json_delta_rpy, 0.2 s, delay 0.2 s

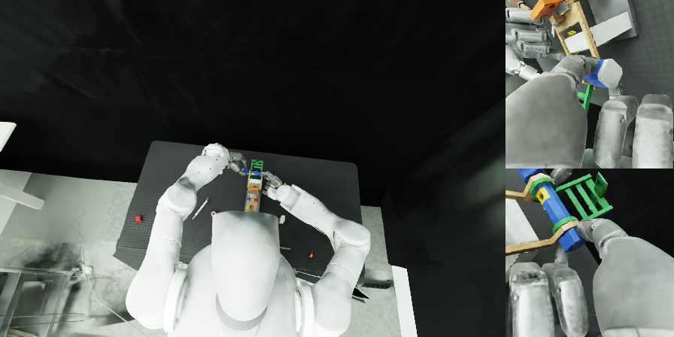R 556 -46 116, 63 77 -5, 8 0 100, 22, tips -41 -82 195, -39 -111 195, -21 -77 97, -3 -80 91, 17 -87 79. L 561 55 115, -41 -50 -76, 87 5 -49, 22, tips -42 85 193, -42 115 194, -20 80 100, 0 82 92, 19 85 84. Camera 52 -12 1242, 43 2 -90, 10 -99 2

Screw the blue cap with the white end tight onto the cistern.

{"right": {"position": {"x": -0.5, "y": -0.3, "z": -0.8}, "grip": 0.00}, "left": {"position": {"x": -0.5, "y": 0.0, "z": -0.2}, "rotation": {"roll": -0.2, "pitch": -6.9, "yaw": 0.2}, "grip": 0.00}}
